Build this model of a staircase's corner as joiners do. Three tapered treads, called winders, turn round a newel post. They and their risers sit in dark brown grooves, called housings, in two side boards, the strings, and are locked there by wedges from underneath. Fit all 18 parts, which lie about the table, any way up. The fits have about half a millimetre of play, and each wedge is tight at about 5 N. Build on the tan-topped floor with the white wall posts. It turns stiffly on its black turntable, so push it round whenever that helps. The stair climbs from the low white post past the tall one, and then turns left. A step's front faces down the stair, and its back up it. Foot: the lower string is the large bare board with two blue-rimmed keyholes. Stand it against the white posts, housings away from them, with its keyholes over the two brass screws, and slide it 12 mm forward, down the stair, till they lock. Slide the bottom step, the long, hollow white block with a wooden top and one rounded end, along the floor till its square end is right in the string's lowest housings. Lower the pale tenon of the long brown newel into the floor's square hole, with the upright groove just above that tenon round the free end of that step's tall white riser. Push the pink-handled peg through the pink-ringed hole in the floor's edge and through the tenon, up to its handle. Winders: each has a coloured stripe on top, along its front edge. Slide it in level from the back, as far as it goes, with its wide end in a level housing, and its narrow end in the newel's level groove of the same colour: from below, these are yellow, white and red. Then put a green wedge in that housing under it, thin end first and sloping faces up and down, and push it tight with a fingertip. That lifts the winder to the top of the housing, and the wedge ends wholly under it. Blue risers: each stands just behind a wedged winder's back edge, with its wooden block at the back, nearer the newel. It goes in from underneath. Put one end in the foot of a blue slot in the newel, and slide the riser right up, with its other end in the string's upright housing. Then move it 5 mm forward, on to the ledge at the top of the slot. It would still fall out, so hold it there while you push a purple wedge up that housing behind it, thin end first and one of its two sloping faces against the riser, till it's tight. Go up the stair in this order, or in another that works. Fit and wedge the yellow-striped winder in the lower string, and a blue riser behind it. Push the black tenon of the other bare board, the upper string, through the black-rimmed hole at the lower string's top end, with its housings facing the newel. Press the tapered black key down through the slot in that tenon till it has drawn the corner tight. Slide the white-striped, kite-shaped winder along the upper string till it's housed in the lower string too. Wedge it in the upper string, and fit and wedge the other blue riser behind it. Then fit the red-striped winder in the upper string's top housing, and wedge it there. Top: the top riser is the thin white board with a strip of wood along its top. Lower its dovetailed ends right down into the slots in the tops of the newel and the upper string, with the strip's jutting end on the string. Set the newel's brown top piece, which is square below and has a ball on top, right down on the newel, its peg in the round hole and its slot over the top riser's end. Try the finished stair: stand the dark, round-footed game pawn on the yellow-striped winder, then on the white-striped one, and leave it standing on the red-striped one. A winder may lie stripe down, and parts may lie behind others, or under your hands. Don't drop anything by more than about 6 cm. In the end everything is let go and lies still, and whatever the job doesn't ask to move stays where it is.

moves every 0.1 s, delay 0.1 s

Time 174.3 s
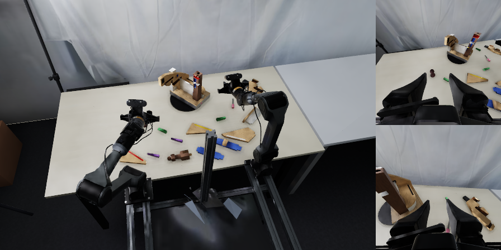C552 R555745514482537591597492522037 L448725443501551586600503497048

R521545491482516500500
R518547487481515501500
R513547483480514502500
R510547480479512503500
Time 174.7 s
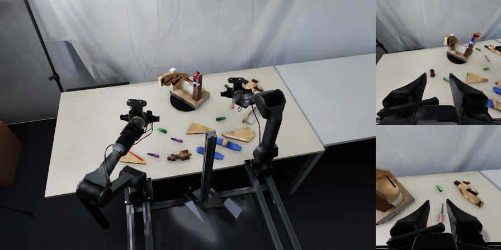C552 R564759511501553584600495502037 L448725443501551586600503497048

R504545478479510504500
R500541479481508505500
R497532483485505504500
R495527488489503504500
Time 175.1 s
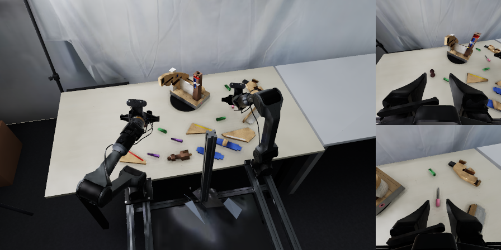C552 R567769505508568573600497492037 L448725443501551586600503497048

R494524492491502504500
R493522495492502504500
R493519496493501504500
R493515500496500503500
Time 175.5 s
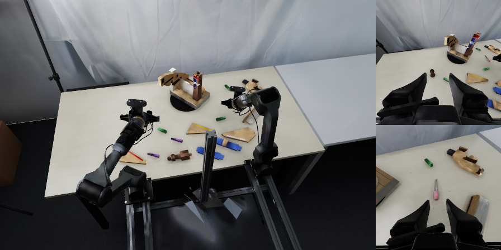C552 R567776502509574567599499488037 L448725443501551586600503497048

R493512503497499502500
R494511505
R494510507
R495511507
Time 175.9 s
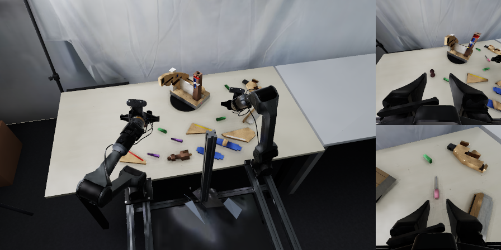C552 R567779503509575565599499487037 L448725443501551586600503497048

R495508505
R495506503
R495504501
R495504501
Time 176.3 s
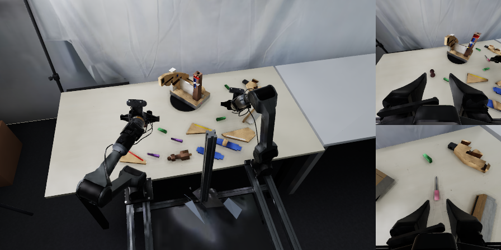C552 R567780504509575565599499487037 L448725443501551586600503497048

R495504501
R495504501
R495504501
R495504501
R495504501
R495504501
R495504501
R495505500
R495505500
R495505500
R495505500
R495505500
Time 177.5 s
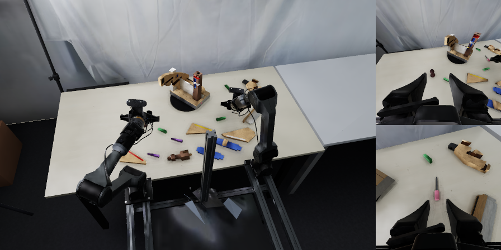C552 R566780504509575565599499487037 L448725443501551586600503497048

R495504500
R495504500
R496504500
R495504500
R495504500
R495505500
R495504500
R495504500
R495504500
R495504500
R495510505
R496515509498500502500
R497512508
R498512508
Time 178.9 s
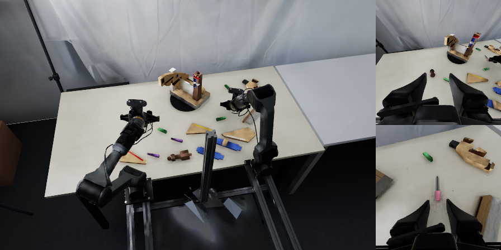C552 R566783506508576564599500487037 L448725443501551586600503497048

R498511509
R498512509
R498510508
R498509506
